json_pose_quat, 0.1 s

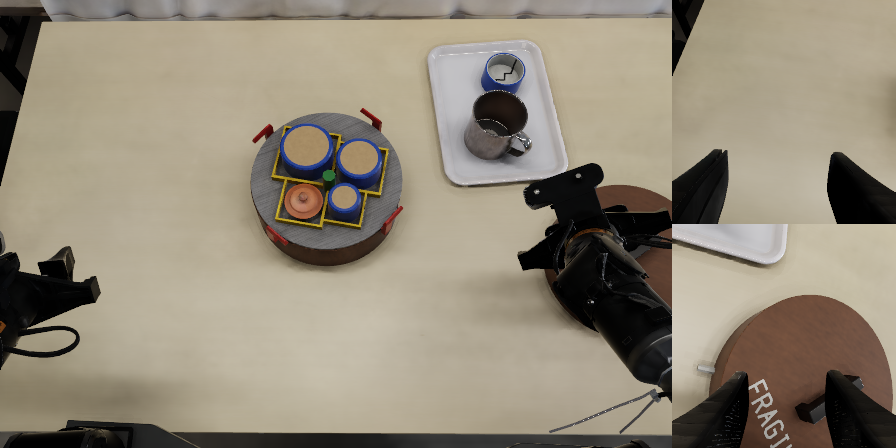R 294 -313 156, 54 -32 -78, 17 -86 48, 42. L 198 321 245, 73 11 -67, 14 -99 -1, 55. Camera 8 -16 849, 37 3 -93, 3 -100 -1
{"right": {"position": [0.294, -0.313, 0.156], "rotation": [0.214, 0.930, 0.151, 0.257], "gripper": 0.042}, "left": {"position": [0.198, 0.321, 0.245], "rotation": [0.033, -0.913, -0.061, -0.402], "gripper": 0.055}}

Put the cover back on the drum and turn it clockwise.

{"right": {"position": [0.286, -0.343, 0.146], "rotation": [0.176, 0.949, -0.068, 0.254]}, "left": {"position": [0.198, 0.322, 0.245], "rotation": [0.033, -0.913, -0.062, -0.402]}}
